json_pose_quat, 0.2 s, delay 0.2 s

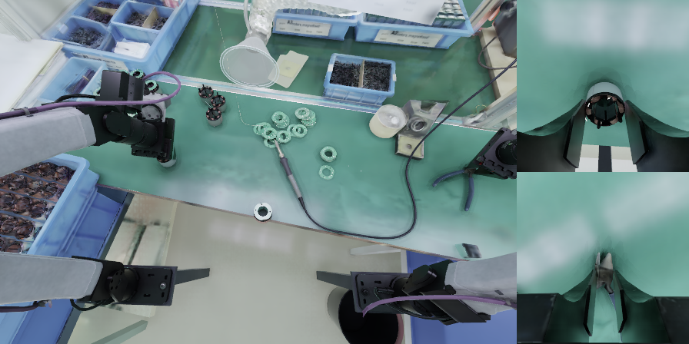R 306 -566 21, 36 -29 -89, -62 -78 0, 21. L 325 277 39, 41 -3 -91, -11 -99 -1, 46. Camera 52 1 556, 39 3 -92, 3 -100 -2
{"right": {"position": [0.306, -0.566, 0.021], "rotation": [0.078, 0.917, -0.321, 0.225], "gripper": 0.021}, "left": {"position": [0.325, 0.277, 0.039], "rotation": [0.006, 0.976, -0.056, 0.208], "gripper": 0.046}}

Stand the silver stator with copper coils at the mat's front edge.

{"right": {"position": [0.311, -0.573, 0.020], "rotation": [0.086, 0.909, -0.332, 0.239], "gripper": 0.000}, "left": {"position": [0.329, 0.276, 0.037], "rotation": [0.012, 0.975, -0.050, 0.218], "gripper": 0.000}}
